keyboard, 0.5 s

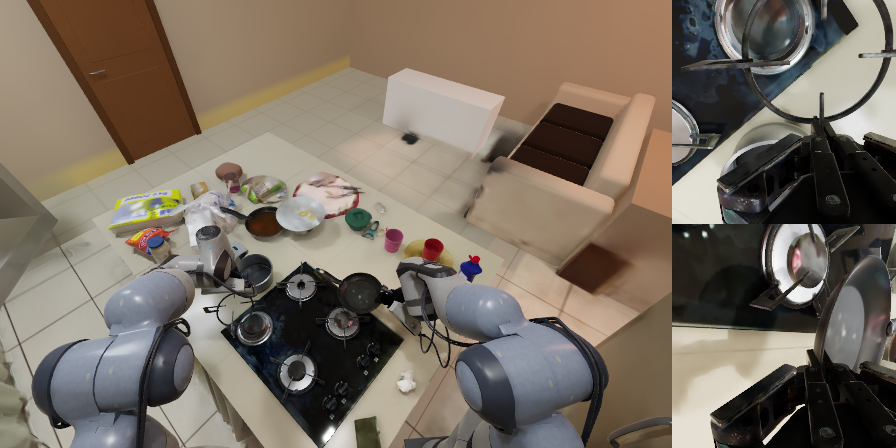R 166 1012 543, -59 75 31, -67 -66 32, 6. L -379 986 575, -4 100 4, -99 -3 -13, 4. Camera 1139, 0 73 68, 100 0 0

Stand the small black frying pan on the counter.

R> d51 f15 w69 i1 e4 j1 x6 L> a113 f15 w58 x4
